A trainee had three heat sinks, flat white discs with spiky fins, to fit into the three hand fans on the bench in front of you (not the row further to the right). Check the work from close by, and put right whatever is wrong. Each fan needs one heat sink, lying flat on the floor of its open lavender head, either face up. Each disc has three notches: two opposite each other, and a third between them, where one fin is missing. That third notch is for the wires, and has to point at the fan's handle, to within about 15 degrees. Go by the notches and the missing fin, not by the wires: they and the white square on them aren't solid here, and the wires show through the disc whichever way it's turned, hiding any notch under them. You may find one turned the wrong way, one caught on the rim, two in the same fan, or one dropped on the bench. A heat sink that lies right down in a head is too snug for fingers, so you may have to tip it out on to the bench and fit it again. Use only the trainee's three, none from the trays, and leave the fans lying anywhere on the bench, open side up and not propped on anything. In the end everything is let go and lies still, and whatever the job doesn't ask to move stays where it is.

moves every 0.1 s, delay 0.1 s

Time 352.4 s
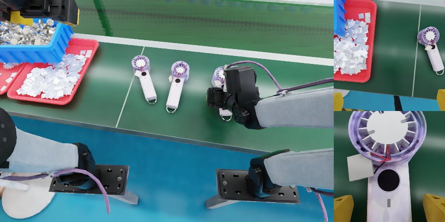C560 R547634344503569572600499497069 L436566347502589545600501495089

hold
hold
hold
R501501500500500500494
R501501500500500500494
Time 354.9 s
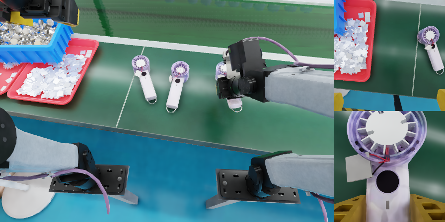C560 R552625344510583555598483509039 L436566346502589545600501495089

R540483479476490481500
R542484478476490481500
R531489482481492485500
R533489482482492485500
R537488482482491484500
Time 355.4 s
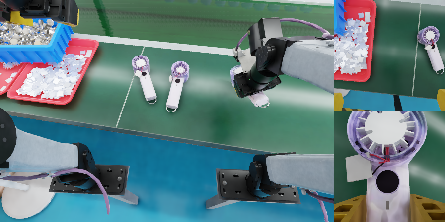C560 R564621338520592535592471525039 L436566346502589545600501495089

R536486486485493486500
R540484486485493484500
R541484484483492483500
R538486486484493485500
R541485485482493484500
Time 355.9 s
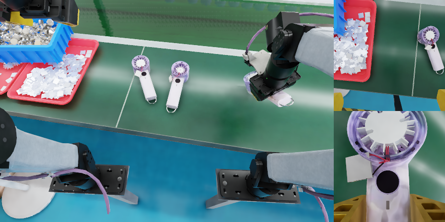C560 R578618333530593521586464537039 L436566346502589545600501495089

R543485483481492483500
R537486485484493484500
R539485484482492483500
R542484484479491482500
R547484485477491480500
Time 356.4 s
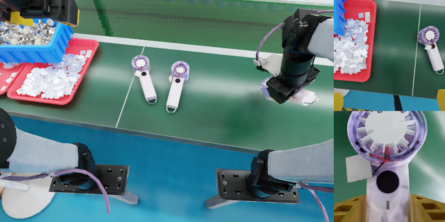C560 R589616329541591509577460549039 L436566346502589545600501495089

R547484484475491478500
R541485486475490477500
R537485489475490477500
R531484493475491477500
R527484497475491476500
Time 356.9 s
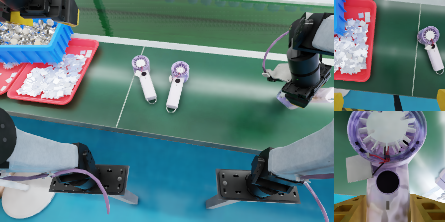C560 R601615325557582492563462568039 L436566346502589545600501495089

R519483502476491475500
R511482505476491475500
R505480508476491475500
R504479506475491475500
R503477503475492474500
